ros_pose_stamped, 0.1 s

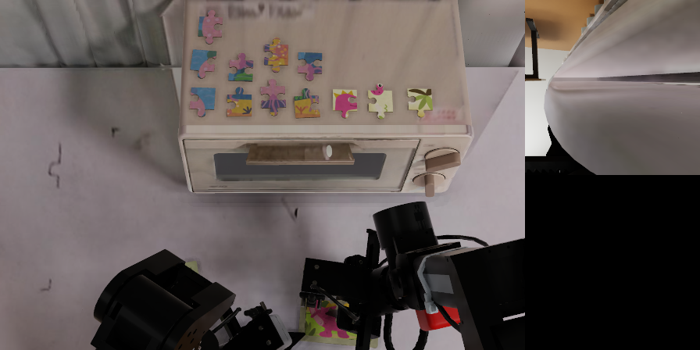R 303 -104 15, 9 49 -87, -98 19 1, 20. L 262 -50 12, 40 -84 -37, 90 43 1, 0. Camera 7 3 1112, 41 -1 -91, -3 -100 0
right_pose: {position: {x: 0.3030, y: -0.1037, z: 0.0148}, orientation: {x: -0.614, y: 0.746, z: 0.165, w: 0.195}}
right_gripper: {position: 0.0203}
left_pose: {position: {x: 0.2617, y: -0.0495, z: 0.0116}, orientation: {x: 0.445, y: 0.698, z: -0.298, w: 0.476}}
left_gripper: {position: 0.0000}

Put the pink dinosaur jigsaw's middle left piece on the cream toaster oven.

right_pose: {position: {x: 0.3031, y: -0.1035, z: 0.0134}, orientation: {x: -0.614, y: 0.747, z: 0.165, w: 0.195}}
right_gripper: {position: 0.0200}
left_pose: {position: {x: 0.2605, y: -0.0466, z: 0.0058}, orientation: {x: 0.444, y: 0.707, z: -0.293, w: 0.466}}
